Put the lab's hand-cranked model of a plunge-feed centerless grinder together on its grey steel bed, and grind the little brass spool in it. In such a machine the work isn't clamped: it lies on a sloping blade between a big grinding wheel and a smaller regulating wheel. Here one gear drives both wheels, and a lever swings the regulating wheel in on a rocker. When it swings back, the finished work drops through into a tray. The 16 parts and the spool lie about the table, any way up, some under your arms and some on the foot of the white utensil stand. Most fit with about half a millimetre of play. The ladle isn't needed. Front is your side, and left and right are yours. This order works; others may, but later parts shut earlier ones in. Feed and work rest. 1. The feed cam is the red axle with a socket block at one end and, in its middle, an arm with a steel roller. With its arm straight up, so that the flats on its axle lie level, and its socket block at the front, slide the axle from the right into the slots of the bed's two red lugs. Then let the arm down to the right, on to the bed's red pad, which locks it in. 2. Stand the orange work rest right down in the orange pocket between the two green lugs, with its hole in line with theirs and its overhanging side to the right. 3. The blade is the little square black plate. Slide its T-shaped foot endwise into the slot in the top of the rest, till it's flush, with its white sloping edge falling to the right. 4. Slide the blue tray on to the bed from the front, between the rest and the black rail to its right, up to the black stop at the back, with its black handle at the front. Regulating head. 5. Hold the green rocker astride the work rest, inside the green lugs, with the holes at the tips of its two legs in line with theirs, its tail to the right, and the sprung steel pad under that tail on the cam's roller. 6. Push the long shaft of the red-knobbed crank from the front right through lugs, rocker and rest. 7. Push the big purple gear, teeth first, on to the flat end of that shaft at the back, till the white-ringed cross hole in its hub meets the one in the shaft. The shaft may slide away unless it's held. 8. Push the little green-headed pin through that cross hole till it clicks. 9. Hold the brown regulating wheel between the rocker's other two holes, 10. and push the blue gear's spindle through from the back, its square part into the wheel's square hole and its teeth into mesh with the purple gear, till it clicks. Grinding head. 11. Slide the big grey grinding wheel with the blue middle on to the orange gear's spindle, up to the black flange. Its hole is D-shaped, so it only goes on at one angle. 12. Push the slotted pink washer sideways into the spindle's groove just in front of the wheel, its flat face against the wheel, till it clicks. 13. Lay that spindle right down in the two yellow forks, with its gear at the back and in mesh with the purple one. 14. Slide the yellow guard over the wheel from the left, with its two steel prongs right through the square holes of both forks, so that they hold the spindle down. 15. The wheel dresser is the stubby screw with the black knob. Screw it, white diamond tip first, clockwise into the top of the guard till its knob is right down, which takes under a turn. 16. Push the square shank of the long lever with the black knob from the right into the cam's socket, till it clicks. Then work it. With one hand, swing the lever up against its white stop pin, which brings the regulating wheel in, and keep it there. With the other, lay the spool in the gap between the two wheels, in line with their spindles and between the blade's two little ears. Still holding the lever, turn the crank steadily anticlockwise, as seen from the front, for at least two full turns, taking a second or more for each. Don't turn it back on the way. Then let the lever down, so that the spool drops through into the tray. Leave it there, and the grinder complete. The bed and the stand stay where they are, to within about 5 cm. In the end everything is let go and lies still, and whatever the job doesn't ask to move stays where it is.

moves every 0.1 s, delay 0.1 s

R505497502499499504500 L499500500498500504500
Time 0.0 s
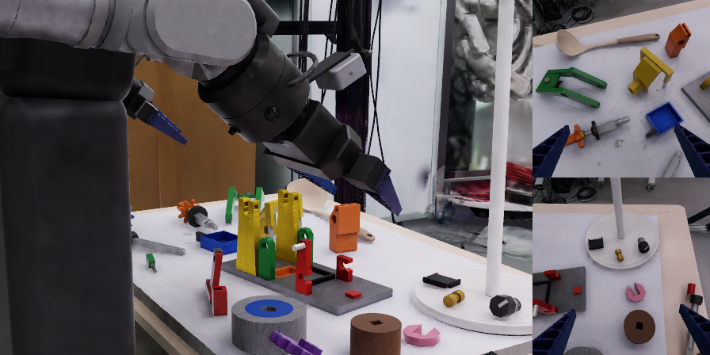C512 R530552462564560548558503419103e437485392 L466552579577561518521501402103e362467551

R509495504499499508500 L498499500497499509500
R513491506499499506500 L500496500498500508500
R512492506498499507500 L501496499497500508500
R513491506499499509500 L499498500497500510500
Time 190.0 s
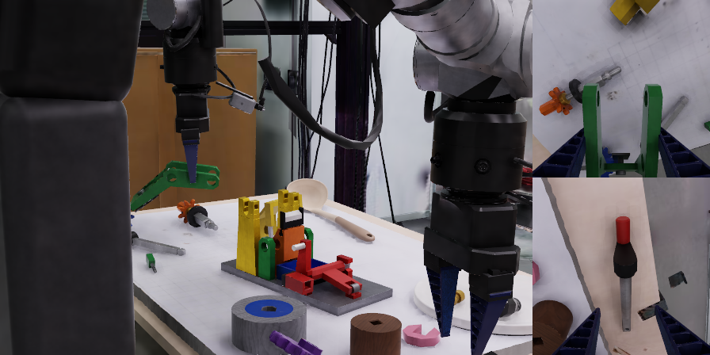C512 R552585437502600500532499405055e520483393 L470569576507600504509503400064e423458596

L501500497499496499490
L502499497499495499490
L502499496499496499490
L502499496499496499490
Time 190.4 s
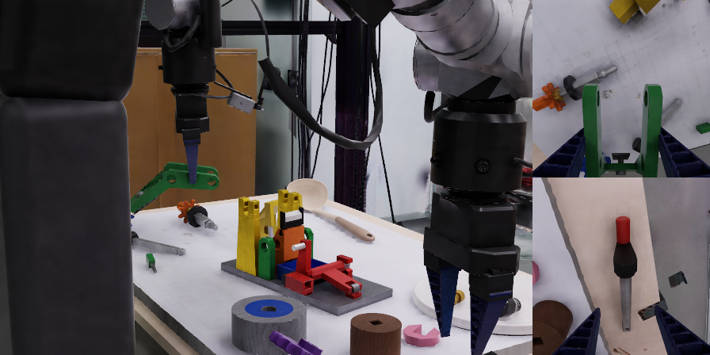C512 R552585437502600500532499405055e520483393 L470570574507600503515502401064e423458596

L501500496499496499490
L501500495499496499490
L502499495499496499490
L502499495499496499490
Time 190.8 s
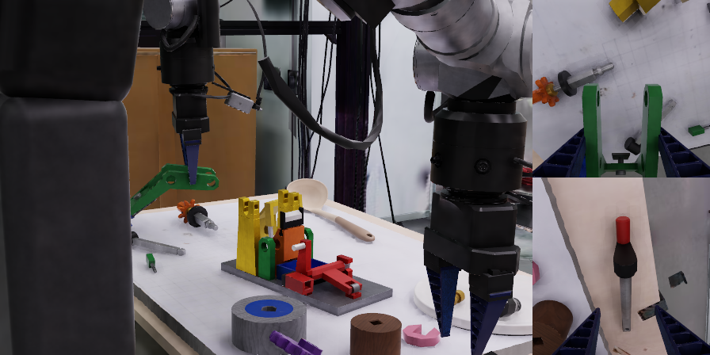C512 R552585437502600500532499405055e520483393 L469570572507600502521500402064e422458596

L502499497500497499490
L502500498
L502500499
hold
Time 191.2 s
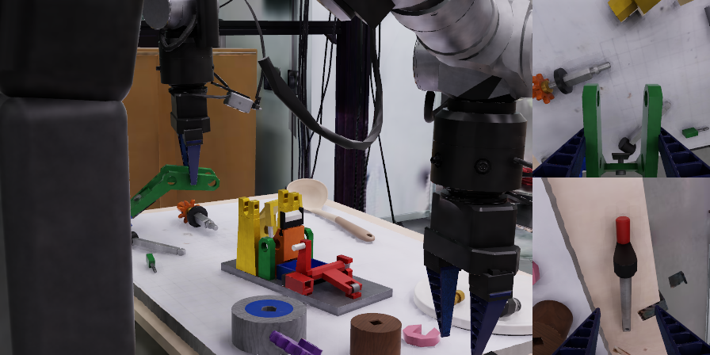C512 R552585437502600500532499405055e520483393 L469570571508600502524500403064e422459596

L502499501
L502499501
L502499501
L502499500
L502499501
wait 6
L500500494499493500490
L499501488497487500490
L498501485497489500490
L498501485497489500490
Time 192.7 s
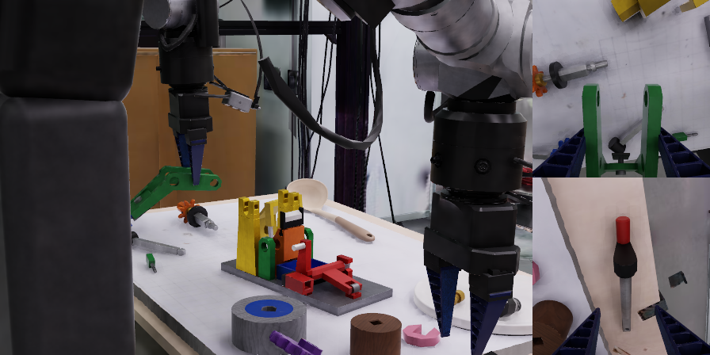C512 R552585437502600500532499405055e520483393 L470570569508600501535498406064e422459596

L499502484497487499490
L499502486497489499490
L498502485497489500490
L499502484497487500490
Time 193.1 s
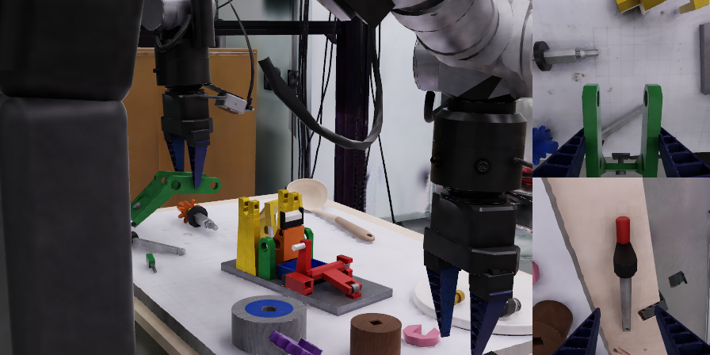C512 R552585437502600500532499405055e520483393 L469570564509600499553494416064e421462596

L498502485497489500490
L499502485497489500490
L499502484497487500490
L499502485497489500490
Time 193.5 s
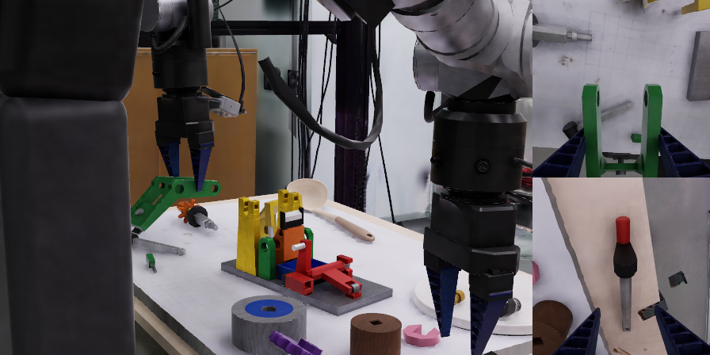C512 R552585437502600500532499405055e520483393 L469571559510599497566491426064e421464595

L499502485497489501490
L500503484497487501490
L500502485497488500490e495512496
L500503486497488500490e493512496
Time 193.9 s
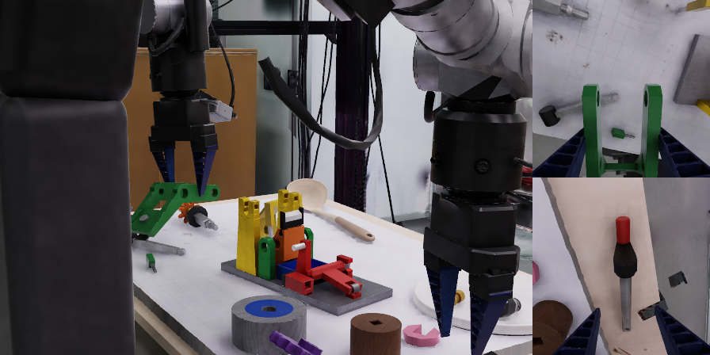C512 R552585437502600500532499405055e520483393 L469572553510599495579489439064e420467594

L500503485496487501490
L500503486496489501490
L500503486497488501490
L501504485497487501490
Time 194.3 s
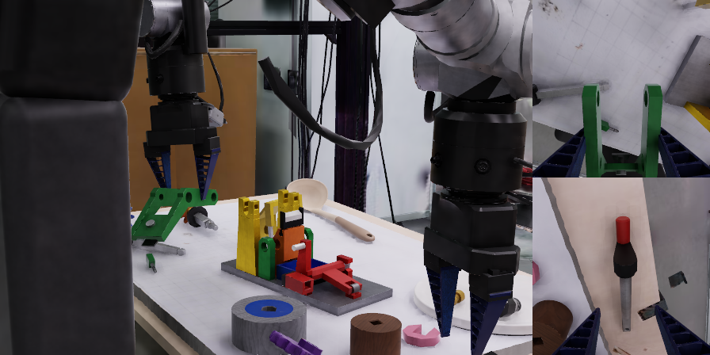C512 R552585437502600500532499405055e520483393 L469573548510599492589487455064e419472592

L501503485497489500490
L501503486497489500490
L501504485496487501490
L501504486497488501490
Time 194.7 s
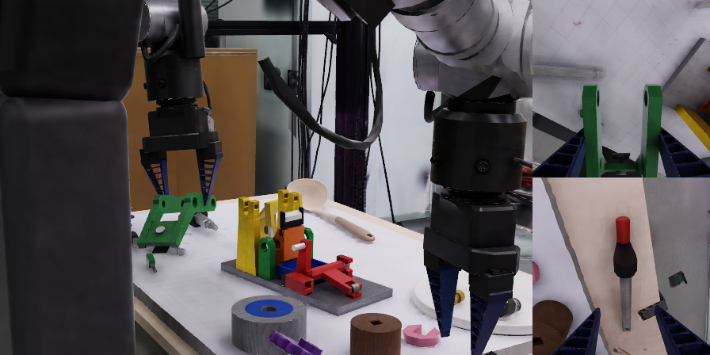C512 R552585437502600500532499405055e520483393 L470574542511599489596486476064e418476590

L501504487497488501490
L502504485496487502490
L502504487497489502490
L502505487497489501490e494516490
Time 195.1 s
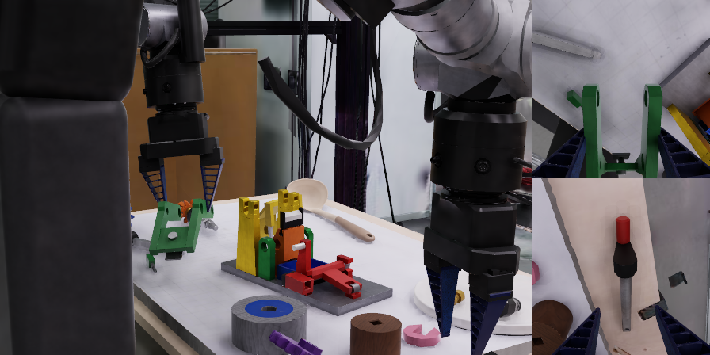C512 R552585437502600500532499405055e520483393 L471576538511599487599488492064e417480588

L502505486497487501490e492517489
L501505487497487502490
L502505487497488502490
L502505487496487502490
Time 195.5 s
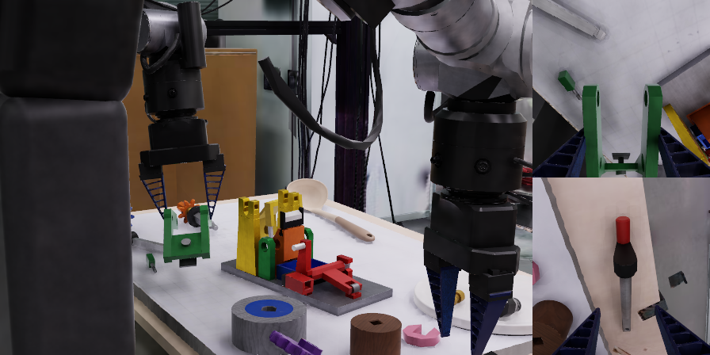C512 R552585437502600500532499405055e520483393 L472578533512598486599490510064e415486584

L502504487497489501490
L502505488497489501490
L502505486496488502490
L502505488497488502490
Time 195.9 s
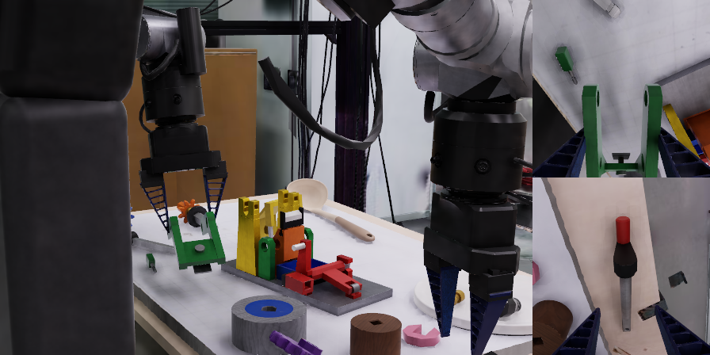C512 R552585437502600500532499405055e520483393 L473580528512598483596493528064e414490581

L501503492498493501490
L500504493498494501490
L502504492498492501490
L502504490497492501490
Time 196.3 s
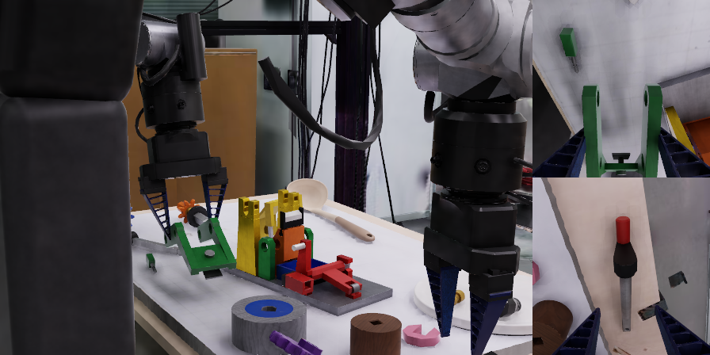C512 R552585437502600500532499405055e520483393 L473582525513597482591496541064e413493578

L501504492498492502490
L501504494498494501490
L501504495499497500490
L500505498e497506493
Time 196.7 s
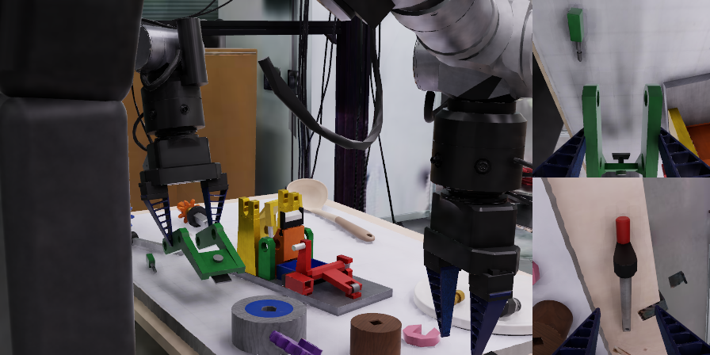C512 R552585437502600500532499405055e520483393 L474583523513597481588498548064e413495576

L500505497
L500505498
L501505498499499500490
L500505498
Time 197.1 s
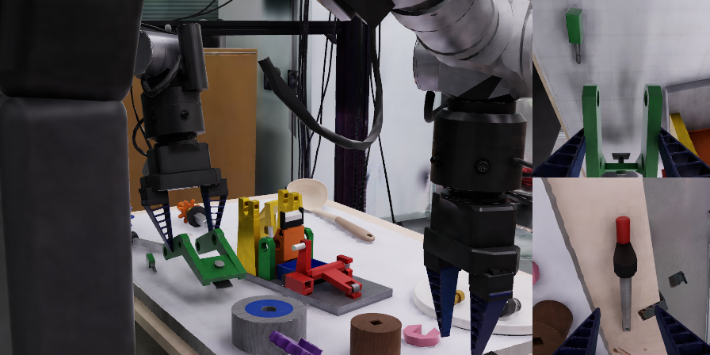C512 R552585437502600500532499405055e520483393 L474585523513597481587498549064e412497574

L499505498
L500504497
L500504496
L500505496499499501490
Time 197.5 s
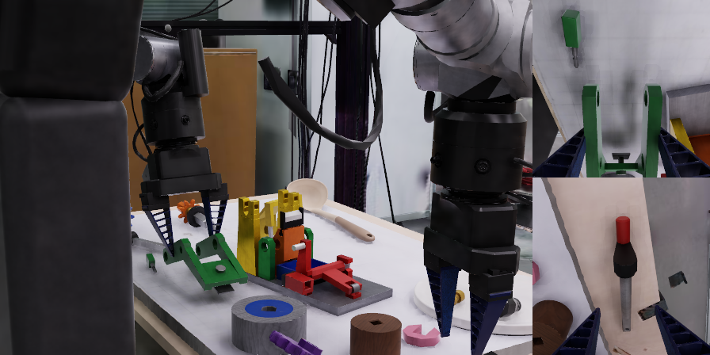C512 R552585437502600500532499405055e520483393 L474587523513597481587498550064e412497573

L500505497
L500504497
L500503497
L500502497
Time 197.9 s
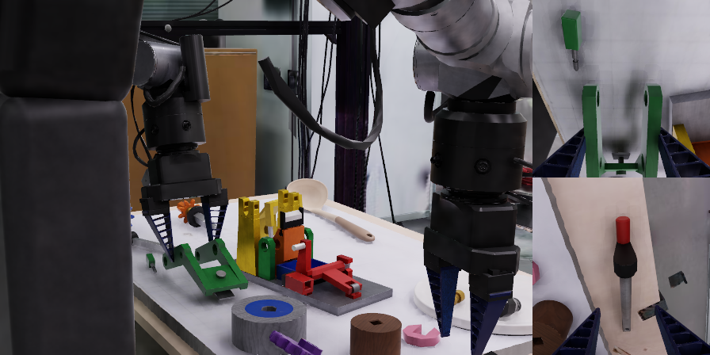C512 R552585437502600500532499405055e520483393 L474589523512597480586499551064e412498573

L500501498
L500500497
L500500497
L500500497
L500500497
L500500497
L500500497
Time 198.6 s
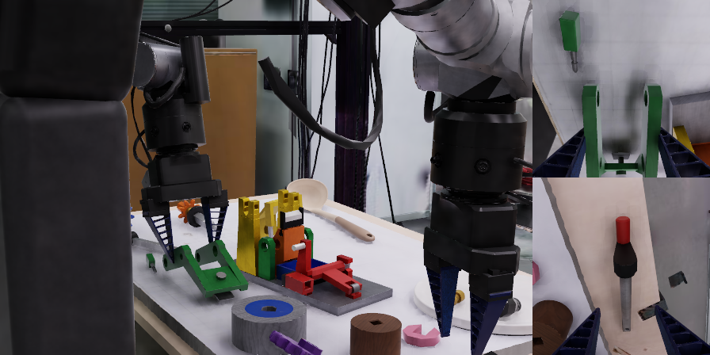C512 R552585437502600500532499405055e520483393 L474589523512597480586499551064e412498573

L500500498
hold
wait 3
L501502500
L502503500
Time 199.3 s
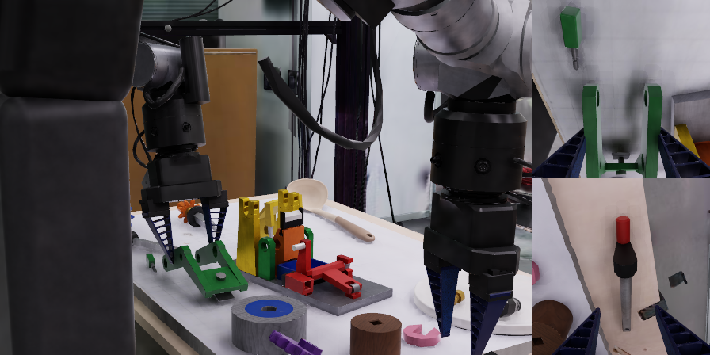C512 R552585437502600500532499405055e520483393 L474590522512597480586500550064e412498572

L502503501499500499490
L503503501
L501504503
L501503503499500500490
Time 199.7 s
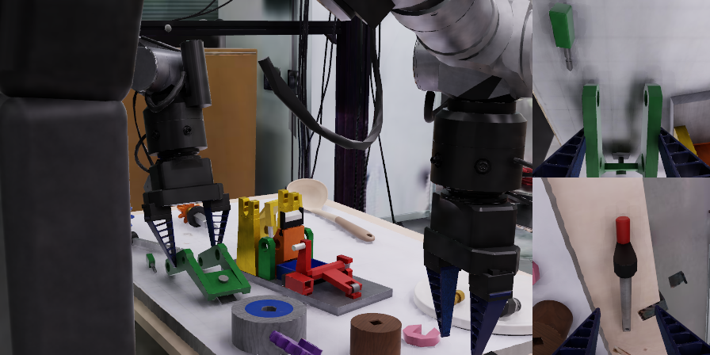C512 R552585437502600500532499405055e520483393 L475591522513597479586499550064e412498572

L501502502
L500502503
L499502504
L499502504
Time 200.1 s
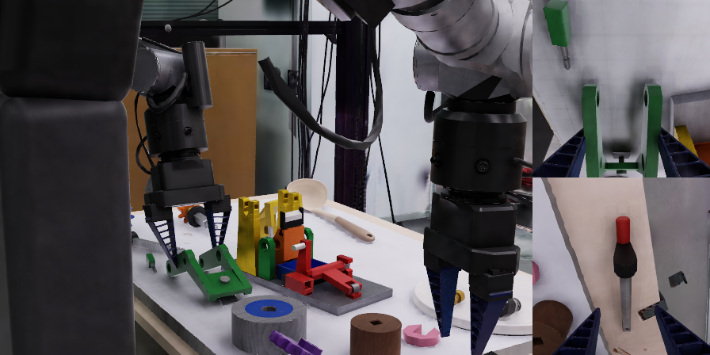C512 R552585437502600500532499405055e519484393 L475591522514596477587499550064e413498572

L499502504
L499502504
L499502504
L499502504
L499502504
L499502504
L499502504
L499502504
L499502504
R499509500501499500477 L499502504
R499517500502499500477 L499502504
R498516498501500501487 L499502504
R499513497 L499502504
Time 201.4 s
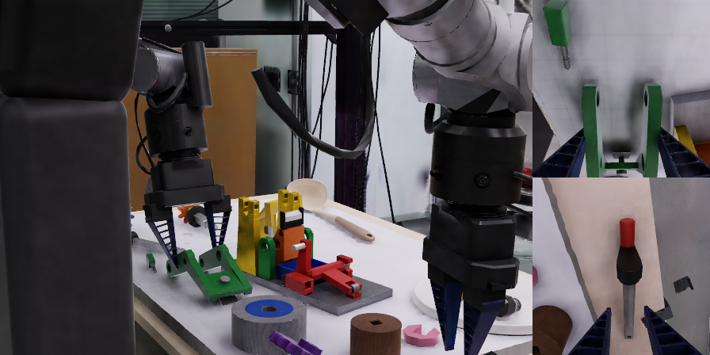C512 R552589437502600502533501406033e519485394 L475591522514596477587499550064e413498572

R500511499 L499502504
R500510500 L499502504
R500508500 L499502504
R500507499 L499502504
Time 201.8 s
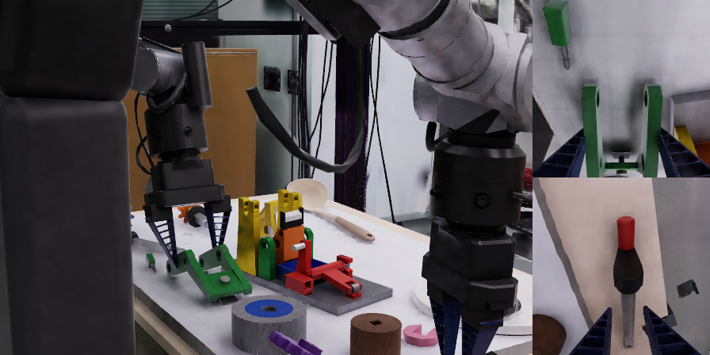C512 R551593437502600502533501405033e518487395 L475591522514596477587499550064e413498572

R501506499 L499502504
R501503500 L499502504
R501503500 L499502504
R501504500 L499502504
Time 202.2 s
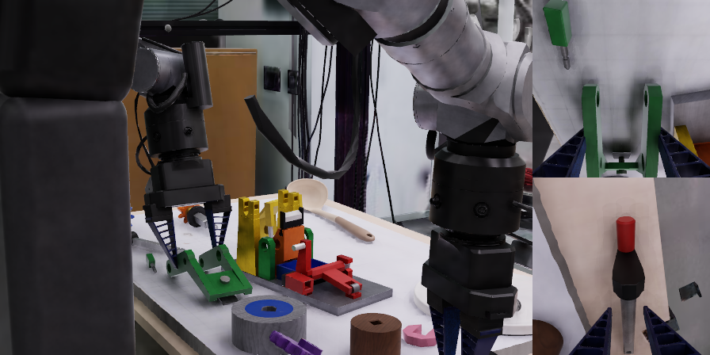C512 R552595437502600502533501405033e518488396 L475591522514596477587499550064e413498572

R500505500 L499502504
R500503500 L499502504
L499502504
L499502504
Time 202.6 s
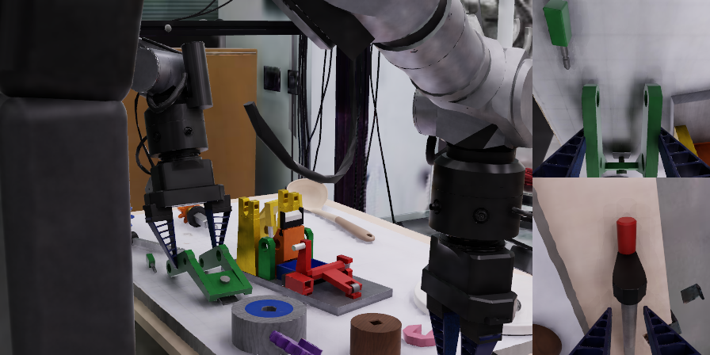C512 R552596437502600502533501406033e518489397 L475591522514596477587499550064e413498572

L499502504
L499502504
L499502504
L499502504
L499502504
L499502504
L499502504
L499502504
L499502504
L499502504
R500500500500500500467 L499502504
R500500500500500500467 L499502504
R500500500500500500481 L499502504
R500500500500500500487 L499502504
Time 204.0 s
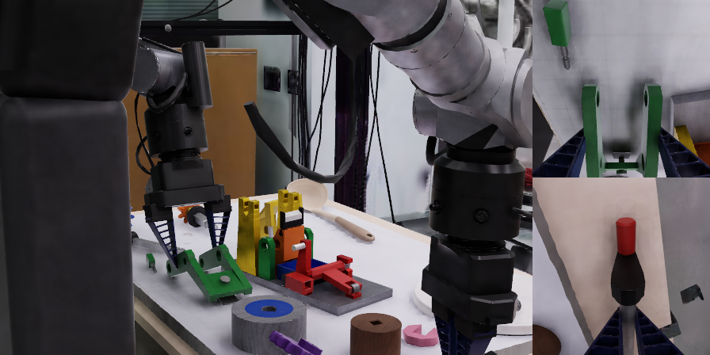C512 R552596437502600502533501406013e518489397 L475591522514596477587499550064e413498572

R500500500500500500487 L499502504
R500500500500500500487 L499502504
L499502504
L499502504
L499502504
L499502504
L499502504
L499502504
L499502504
L499502504
L499502504
L499502504
L499502504
L499502504
L499502504
R500494500500499499490 L499501503501500500517
R500488500501499499490 L500501502501500500517
R500485500501498500490 L500501501500500500515
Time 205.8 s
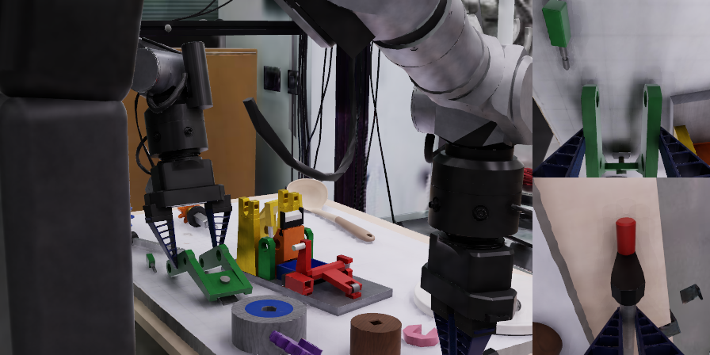C512 R552595437503600502534501406014e518488396 L475591522514596477587499550071e413498572

R501485500 L499500499
R501484500501499500490 L499499498
R500490500
R498493501503497499490 L498494501
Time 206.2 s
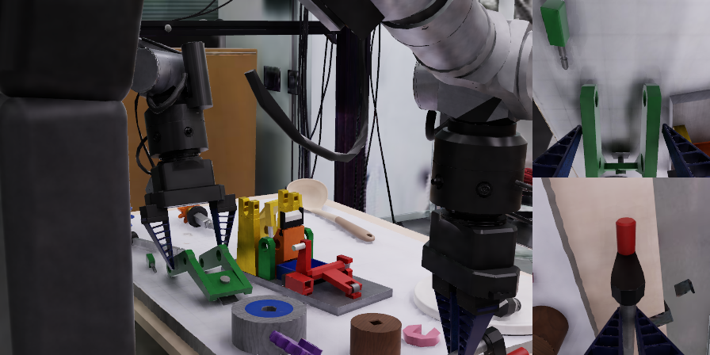C512 R552589437502600503536502407014e518485393 L476591522514596477587499550079e412498573

R496492503504495499490 L497489503499501500500
R497490502504494499490 L497486505
R497489504505494499490 L499486506499501499500
R497489502504495499490 L498485505
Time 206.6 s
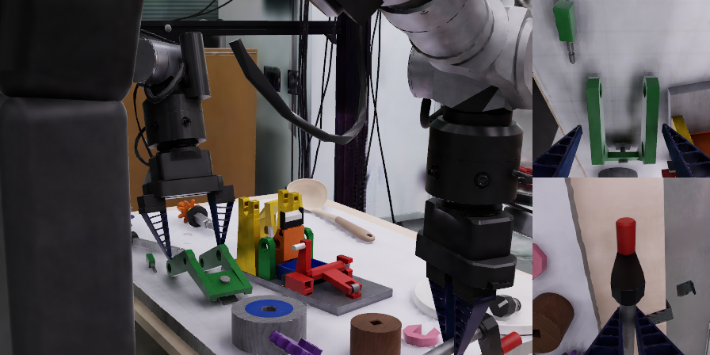C512 R550586438503599510543508410014e517482389 L475586522514596475588499548079e411496575

R497493501503496499490 L499490504
R497493503503496499490 L495492500498503499500
R495492504504495499490 L490492498497505498500
R495491504505494498490 L488491498497505498500
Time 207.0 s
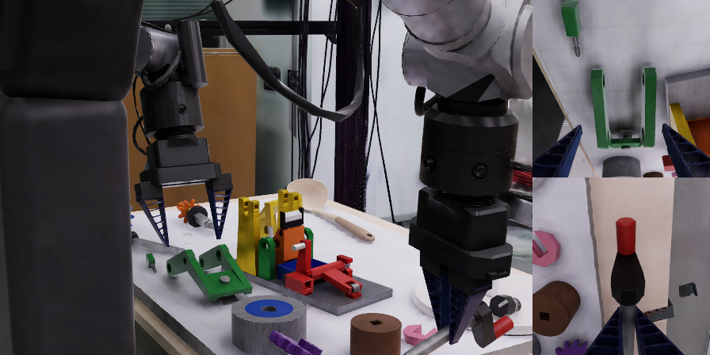C512 R549583439504599514549511413014e516479386 L474582522515595473589499546079e410493577

R494491503504494498490 L488491495496505498500
R494491504504495499490 L488491496496505498500
R497493504503496499490 L491494498497503499500
R497493502503496498490 L493494496497504498500
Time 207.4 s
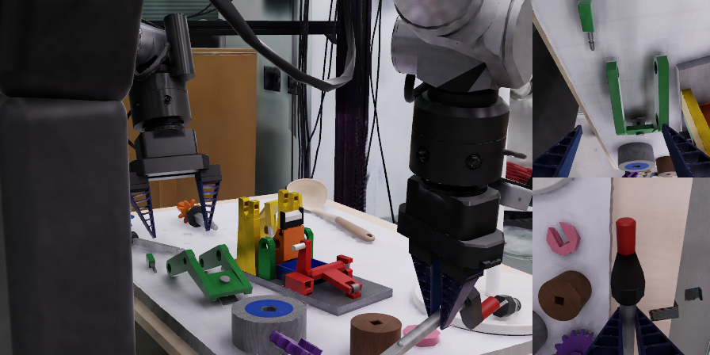C512 R547580440504598520555515418014e515476382 L470579521517593467592498539079e406488580

R495491504504495498490 L493491494497505497500
R494491504504494498490 L491490493496505498500
R494491505505494498490 L492489492496505498500
R494491504505494498490 L493490493496505497500e492494502
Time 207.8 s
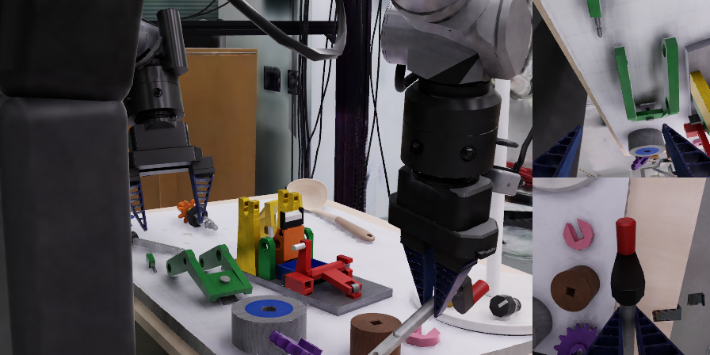C512 R545576442505596527563518425014e513472379 L467575518518590460595495532079e404485582

R494491504504495498490 L497489493496505497500e495494502
R494491504504495498490 L502488496497504497500
R494491504504494497490 L506486497497505496500
R495491504504495497490 L506486497496505497500
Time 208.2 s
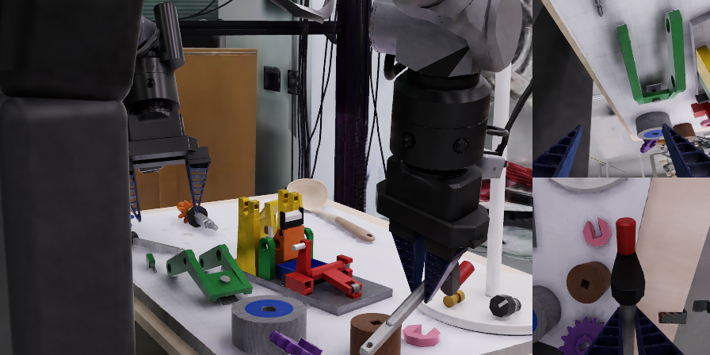C512 R543573444506594533569520430014e512469377 L467570515519587454596493526079e403483583

R494491504504495498490 L506487497497505497500
R496493503503496498490 L504491498498503497500
R496494503503496498490 L505491497497503497500
R495493504503495497490 L506489497497504497500
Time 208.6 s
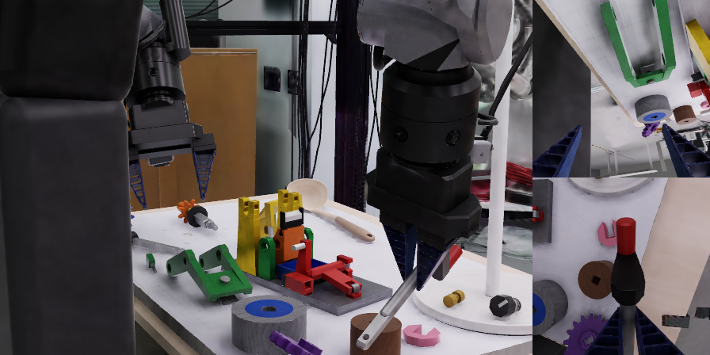C512 R540570445507592539575521437014e510465374 L469565512520583448597489520079e405480585

R494492504504495497490 L508489499497504497500
R494491504504495497490 L507488498497505496500
R494491503504495498490 L508489499497504496500
R495493504503496498490 L506491499498503497500
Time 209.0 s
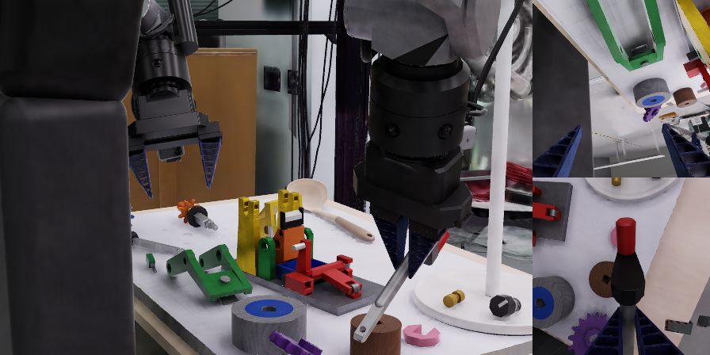C512 R538567447507590544579521443014e509462373 L471561511521579443598485515079e407479587

R496494503503496498490e495496497 L507492500498503497500
R495493505504495497490 L508489499497504496500
R495492504504496497490 L510489500497504496500
R494492504503495497490 L510489500497504496500
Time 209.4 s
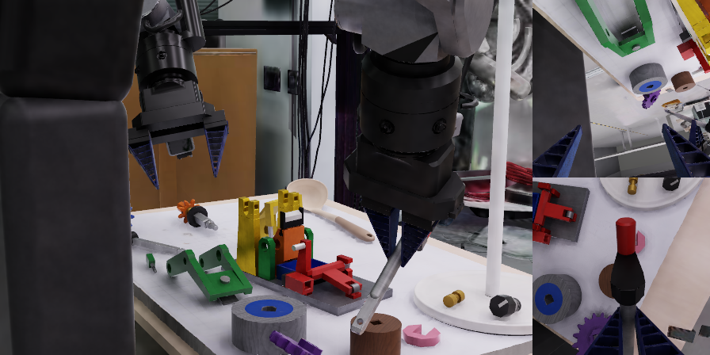C512 R536565448508587549584521449014e508460371 L474557509521576438598481510079e409478588

R494492505503495496490 L510489499497503496500
R495493504503496497490 L508491499498502497500e500502499
R494494504503496498490 L508491499498503497500
R495493505504496497490 L508490498497504496500
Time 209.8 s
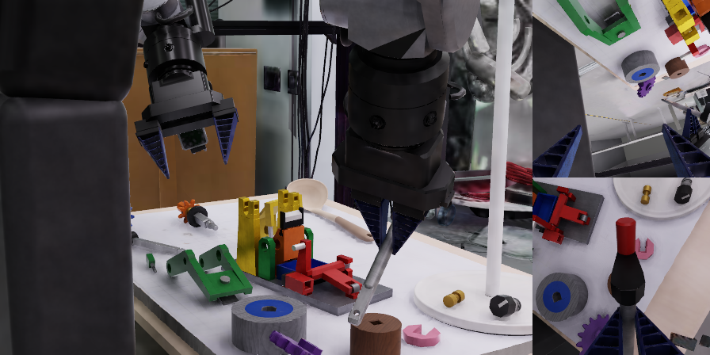C512 R534562450508584553588519456014e507456370 L478552508522572434597476506079e410478588

R493493505504496497490 L510489498497504495500
R493493504503496497490 L510489498497503496500
R493493505504495496490 L510489498497503496500
R495494505503496497490 L508492499498503496500
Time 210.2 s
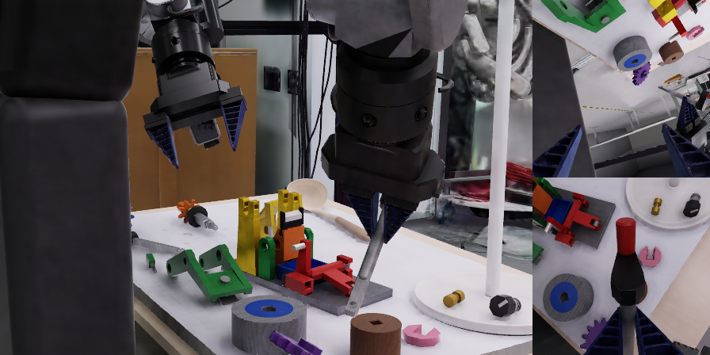C512 R532559452509581559591517463014e506454370 L481548507523567429595470502079e411479588

R494495504502497498490 L509492499497503496500
R494494506503496496490 L510490499497503496500
R494493506504495496490 L512490499497503496500
R494493506504496496490 L511490498497504495500
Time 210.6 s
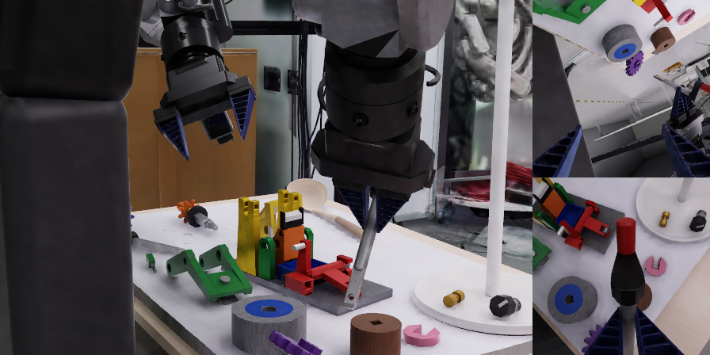C512 R530556454509577563594513470014e506452369 L485544506524562425593463499079e413480587

R494494506504496496490 L512490499497503495500
R494495506503497498490 L509492499497502497500
R495496505503497497490 L510493500497502496500
R495494507504496495490 L512493500497503495500
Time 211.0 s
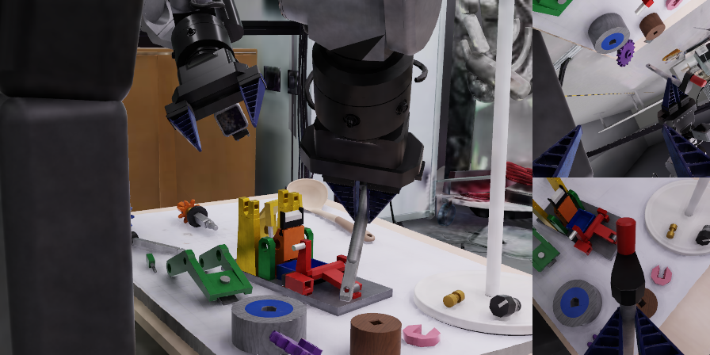C512 R528555456510574567596510474014e506451369 L488541505524557422591458497079e415482587

R492495507504496496490 L514492500497503495500
R493494508504496496490 L514492500497503495500
R493494508504496496490 L513492500497503495500
R495496506503497497490 L510494500497502496500
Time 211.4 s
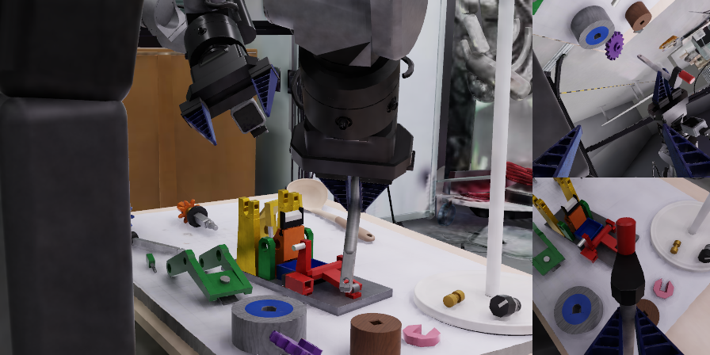C512 R526552459511568572598504481014e505451368 L494537504524551418587450495079e419486585

R494497506502497497490 L512496501497502496500
R495496508503496496490 L514497502497502496500
R494495509504496496490 L516497503497502495500
R495496508504496495490 L515498503497503495500
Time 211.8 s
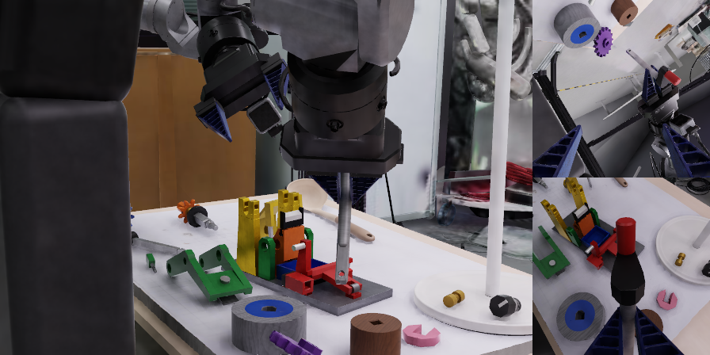C512 R523551462510565576599500487014e504452368 L499536504525546415583444494079e422489583

R495496508504497495490 L516498503497503495500
R496497506503498497490 L512498503497501496500
R496497507503498497490 L512500502497501496500
R496497509503497495490 L513501502497502495500
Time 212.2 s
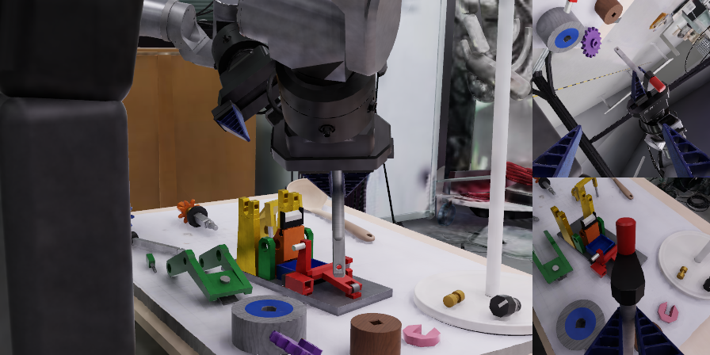C512 R521550464511561579599495490014e503453368 L504536505525541412579439494079e426491580

R495498509504497495490 L515500502497502495500
R495498509504497495490 L516500503497502495500
R495498509504496495490 L516501503496502495500
R496497508503497496490 L513501503497501496500
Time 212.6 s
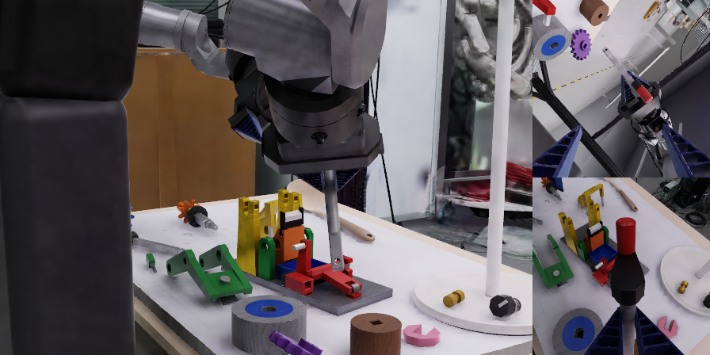C512 R519549469511555583599487495014e501457368 L510536505525534409573432494080e432495577

R496499508503497495490 L509502497498501498500
R495499511505497494490 L508502491499501498500
R494499513505497493490 L507503489499501498500
R495499513505496493490 L507504489499501498500
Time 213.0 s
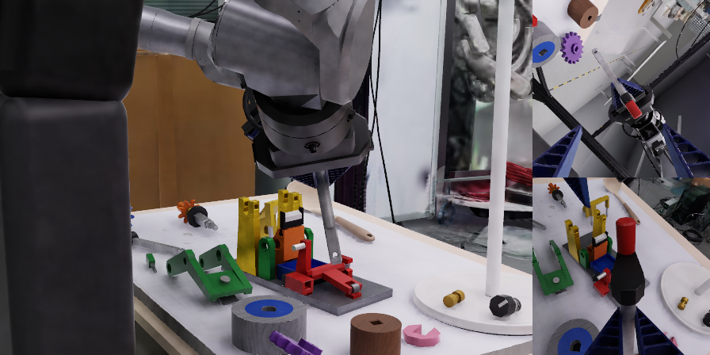C512 R517548473512549587598478499014e499461368 L513537503525531408570429495080e436497574

R495499513505497493490 L504503494
R496500514505497492490 L501501498
R495500514506497492490
R496500512505497493490
